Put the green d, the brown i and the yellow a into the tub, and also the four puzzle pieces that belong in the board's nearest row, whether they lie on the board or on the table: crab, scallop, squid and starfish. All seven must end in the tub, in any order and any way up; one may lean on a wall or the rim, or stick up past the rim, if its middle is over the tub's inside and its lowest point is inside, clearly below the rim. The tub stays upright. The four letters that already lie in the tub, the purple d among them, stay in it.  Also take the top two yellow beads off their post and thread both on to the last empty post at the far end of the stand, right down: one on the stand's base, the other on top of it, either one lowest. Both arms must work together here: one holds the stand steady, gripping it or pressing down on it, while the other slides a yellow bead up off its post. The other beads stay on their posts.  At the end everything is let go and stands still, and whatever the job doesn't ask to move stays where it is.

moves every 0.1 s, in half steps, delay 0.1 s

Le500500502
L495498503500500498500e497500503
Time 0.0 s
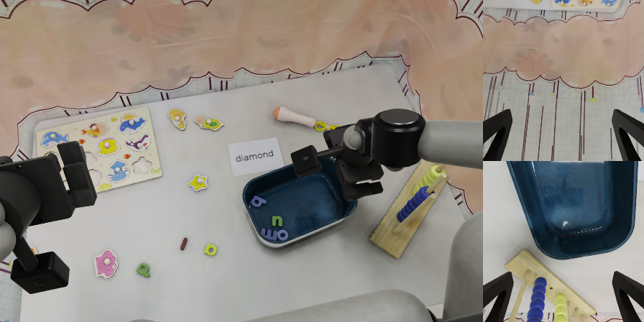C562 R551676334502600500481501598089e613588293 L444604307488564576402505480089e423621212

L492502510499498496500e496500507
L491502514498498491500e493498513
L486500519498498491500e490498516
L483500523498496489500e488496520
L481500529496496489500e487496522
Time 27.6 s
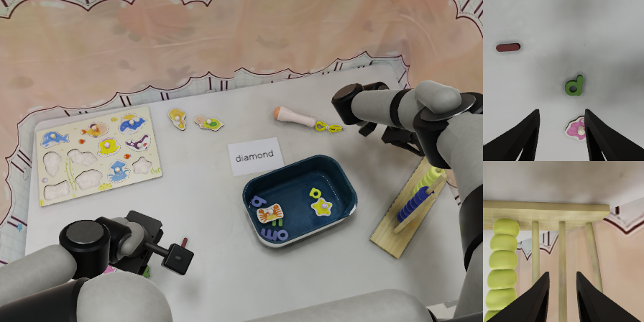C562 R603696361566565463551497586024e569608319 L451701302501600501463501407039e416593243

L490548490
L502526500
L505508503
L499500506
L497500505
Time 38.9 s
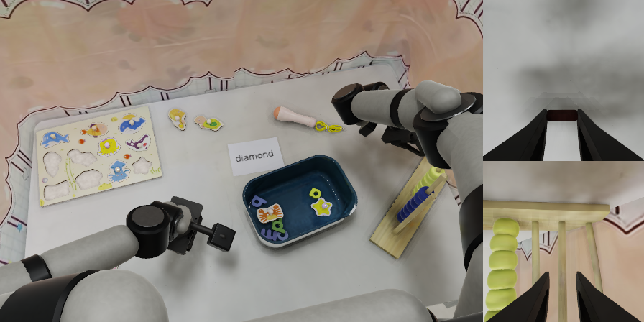C562 R603696361566565463551497586024e569608319 L471709315501600501469501405026e420612259

L495478495
L495492495
L496498491
L496498491
L496498491
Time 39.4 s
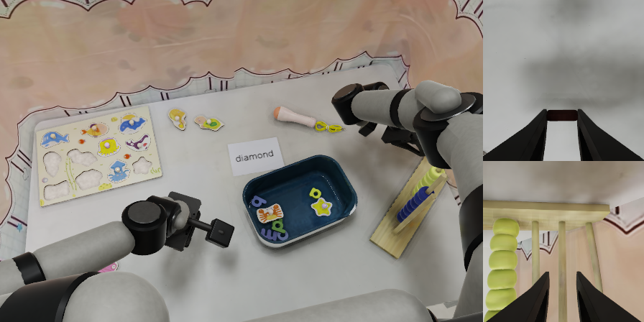C562 R603696361566565463551497586024e569608319 L471706315501600501470501405026e419610258

L499498496
hold
hold
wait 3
L514490503
L531480507
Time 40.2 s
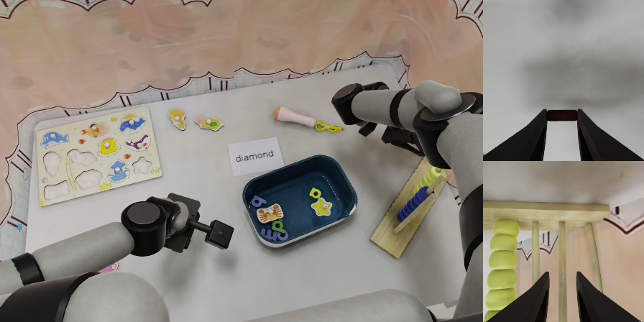C562 R603696361566565463551497586024e569608319 L471705314500600500471500404026e420610259

L560464517502504498500
L583452522502506498500
L608446530502508498500
L621448535502508498500
L637466536505510497500
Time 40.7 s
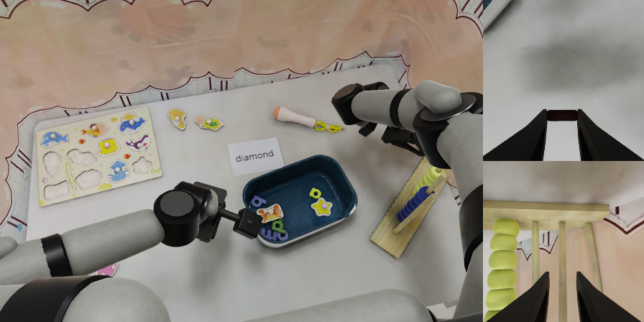C562 R603696361566565463551497586024e569608319 L490695317499600498469498405026e426613270

L641484539505510497500
L638498534502508498500
L642496535502508498500
L626520532502508498500
L611544528503508497500
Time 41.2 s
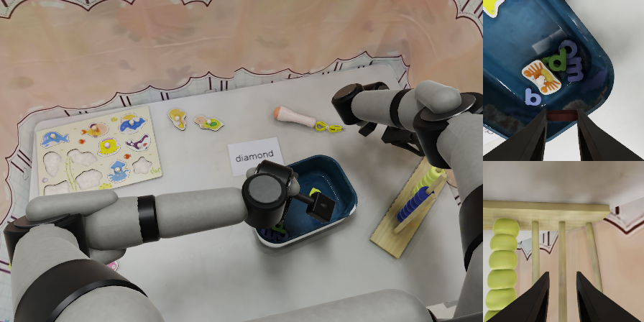C562 R603696361566565463551497586024e569608319 L522694326500600500463500407026e445624287

L565566510500506498500
L529576498e533538497
L508566500e516528493
L506552501
L512526501501502496515
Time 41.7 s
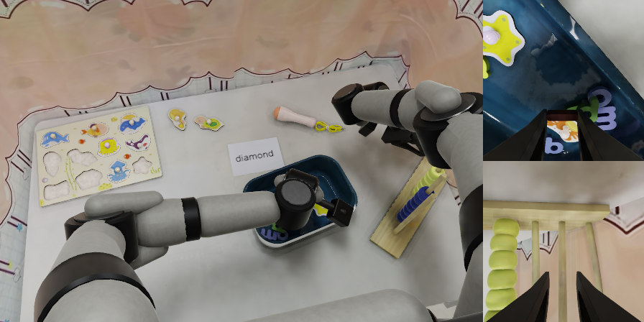C562 R603696361566565463551497586024e569608319 L528709328499600500462499407026e456631291

L512508501503502497515
L509500504502502498510
L508500502
L508500502
L505500503
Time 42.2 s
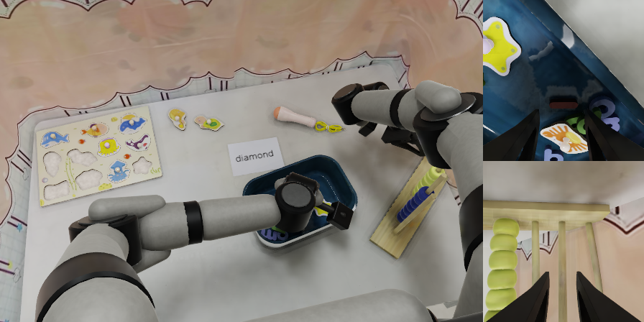C562 R603696361566565463551497586024e569608319 L529711327500600499462499408040e456632290

L504500501
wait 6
L500482500
L500464500
L494432499
L485410503500502500500
L436424492500502502488
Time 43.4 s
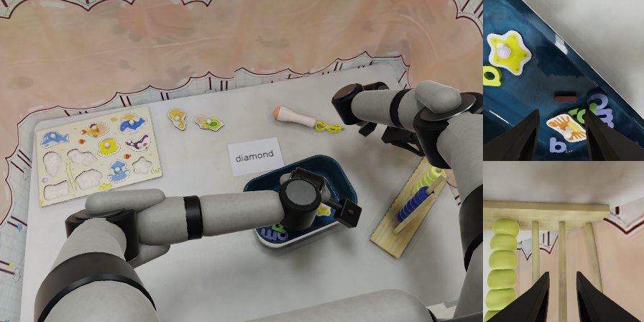C562 R603696361566565463551497586024e569608319 L531702326502600500459501409040e454629290

L388446486500500502488
L354480474499498504493
L352494476
L354500474499498504500
L354498476
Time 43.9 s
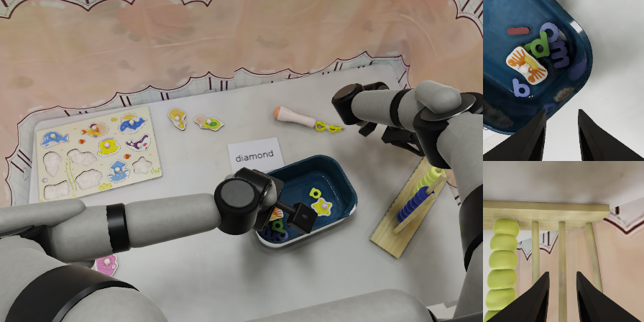C562 R603696361566565463551497586024e569608319 L502694319501600500456500410028e431614277

L354496476500498502500
L356498473500500502500
L356498473
L356498473502498502500
L356498475
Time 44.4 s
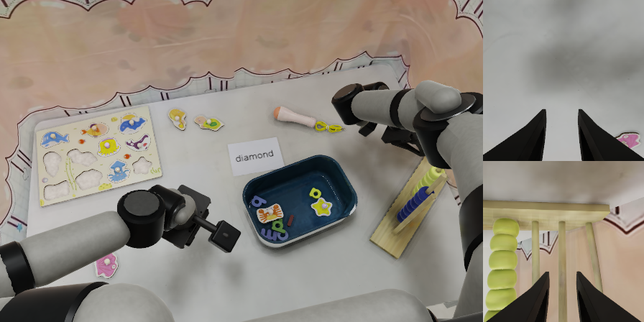C562 R603696361566565463551497586024e569608319 L470695311502600500453501412028e418598255

L352500474501498504500
L352500474
L356496475502500502500
L385518481
L413540487
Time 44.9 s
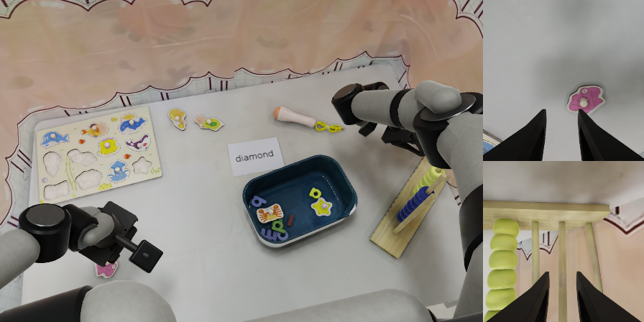C562 R603696361566565463551497586024e569608319 L435697305501600500452501412028e416588243

L461548492
L494544499500502500500
L505522507
L504506511
L492496508
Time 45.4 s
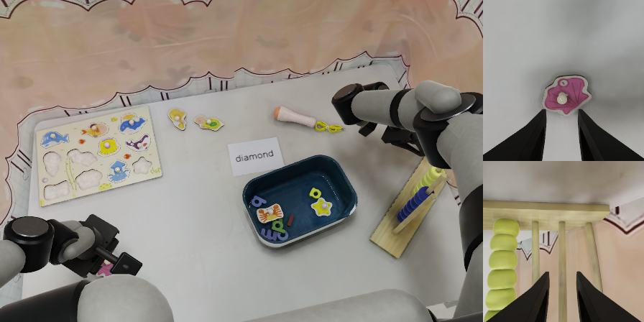C562 R603696361566565463551497586024e569608319 L432706303501600499451500413028e416591244

L492496508
L494496509
L494496507
L495496505
L497498503
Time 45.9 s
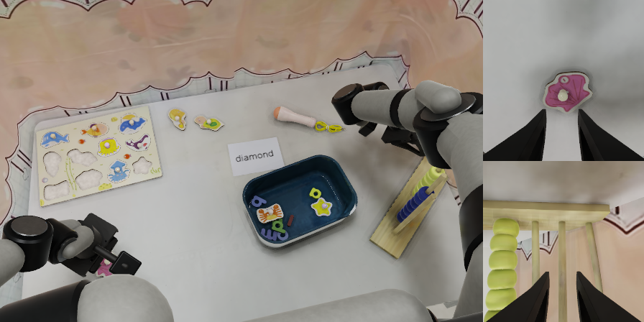C562 R603696361566565463551497586024e569608319 L431706303501600500452500413028e416591244

L497498503
hold
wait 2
L498510500
L498522500
L500534498
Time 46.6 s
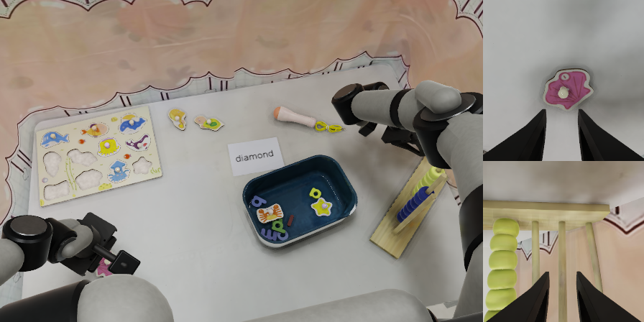C562 R603696361566565463551497586024e569608319 L430707304500600501452500412028e416592244

L507538495
L507534497
L506530499
L506520501
L504512499
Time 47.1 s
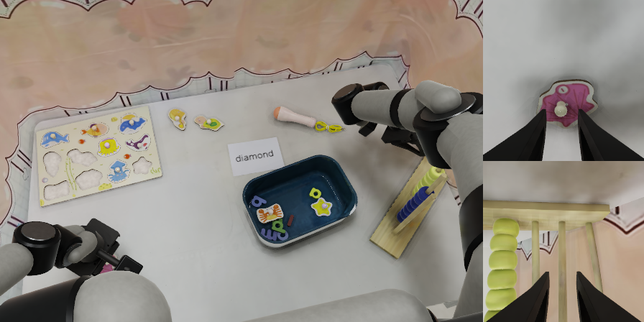C562 R603696361566565463551497586024e569608319 L430714304500600500452500412028e416596247

L504506501
L502504500
L504504499498500498479
L504504499498500498479
L504504499500500500491
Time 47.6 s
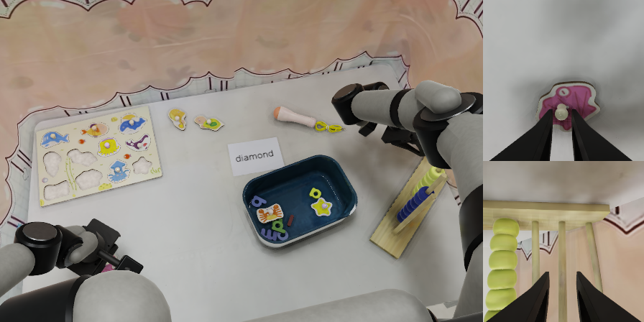C562 R603696361566565463551497586024e569608319 L430715304500600501452500412013e416597247

L505504497
L505492495
L505480497
L503464497
L495450497
L488448499
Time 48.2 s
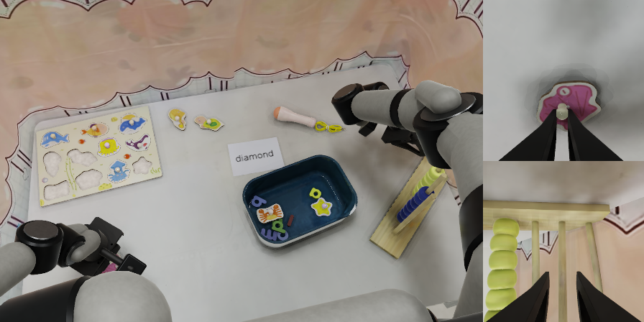C562 R603696361566565463551497586024e569608319 L431710304501600501452501412009e416595246

L495456497
L497476495
L497490495
L497496493
L497496493
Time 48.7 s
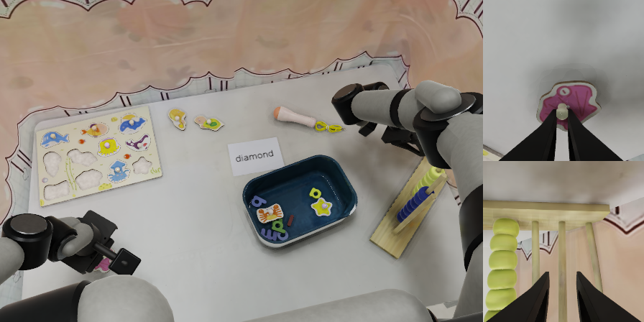C562 R603696361566565463551497586024e569608319 L431705305500600502452501412009e416591244

L497496493
L498496498
hold
hold
hold
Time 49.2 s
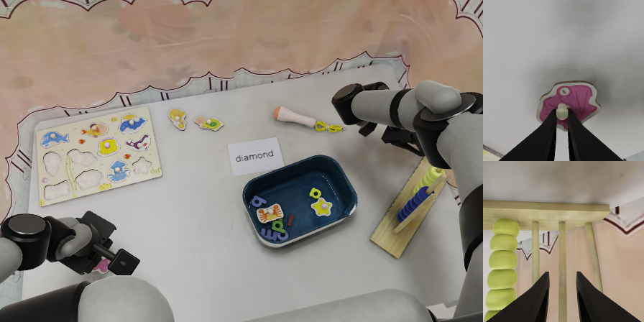C562 R603696361566565463551497586024e569608319 L430705304500600501452501412009e416590244

hold
L523496505498500500495
L545492510498500500495
L577484523502498498495
L596480531502498498506
L619476536502498498500
L624474539
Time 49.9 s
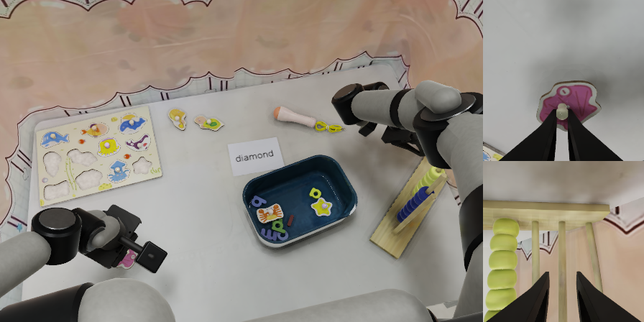C562 R603696361566565463551497586024e569608319 L445701307499600499454499411009e416592247

L633472539500498498500
L631472539500498498500
L633474539502498498500
L636474536503498497500
L637478538503498497500
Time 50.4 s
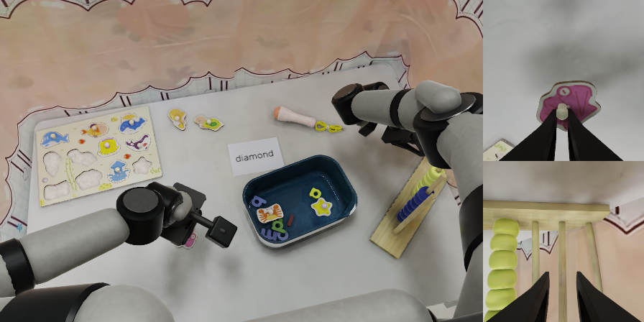C562 R603696361566565463551497586024e569608319 L476695315499600499458499409009e420602261

L635482540
L639490538502500498500
L635496540502498500500e585566590
L637498538502498498500e598558585
L642500533501496496500
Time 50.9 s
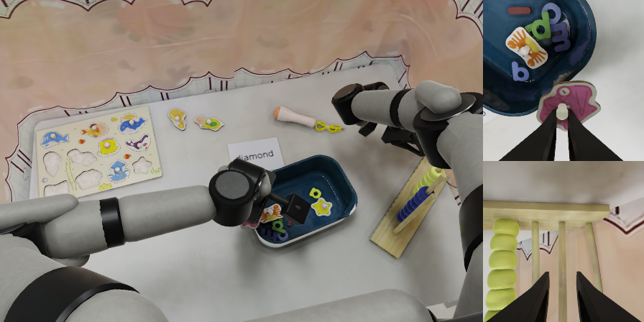C562 R603696361566565463551497586024e569608319 L511691325499600500461499408009e438617283

L620526530
L604554521502498498500
L558572506
L524574501501496496500
L505564503
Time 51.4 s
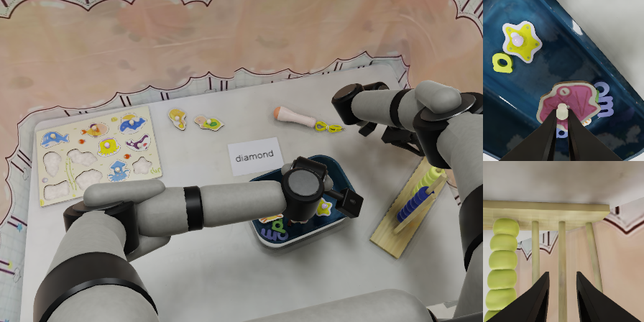C562 R603696361566565463551497586024e569608319 L531703329500600500463500407009e456628293

L503552503
L505526505502500498519
L507506506502500498519
L508498508504500499513
L507498508
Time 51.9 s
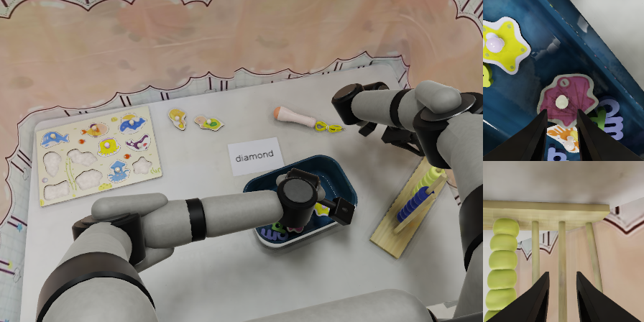C562 R603696361566565463551497586024e569608319 L530711329500600499464499407027e457633291

L507498508
L505500507
L503500505
hold
hold
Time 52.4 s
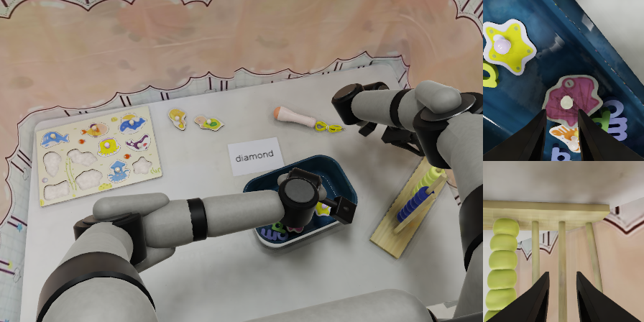C562 R603696361566565463551497586024e569608319 L530710329500600500464500407027e457632291

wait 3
L500484500
L500468500
L494440501
L489418504498498502500
L443428516498494502500
L404444528
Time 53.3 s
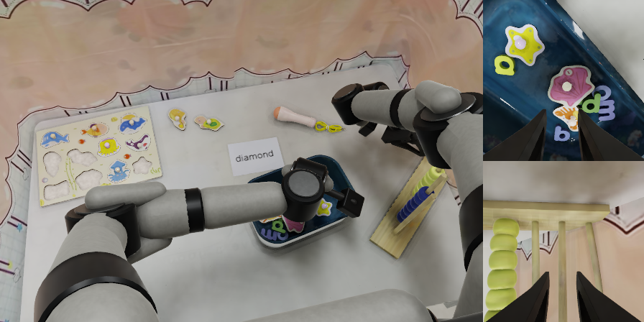C562 R603696361566565463551497586024e569608319 L531698330502600500464501407027e455627292

L368478531499494504500
L363496528497494503500
L367502528
L370500531500496502500e436460455
L371500529500494502500e444462455
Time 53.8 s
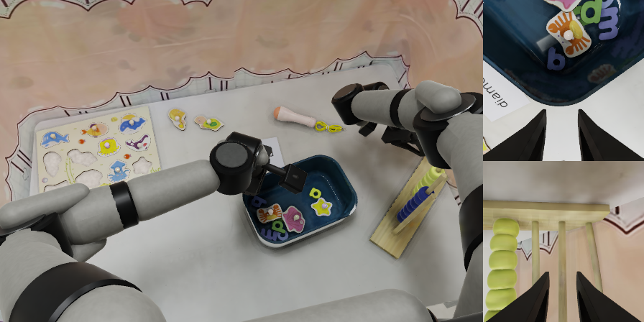C562 R603696361566565463551497586024e569608319 L499694339501600500467501406027e435618283

L370498531500494502500
L363502536500492502500
L367506530500494502500
L369506527
L372508525498494500500
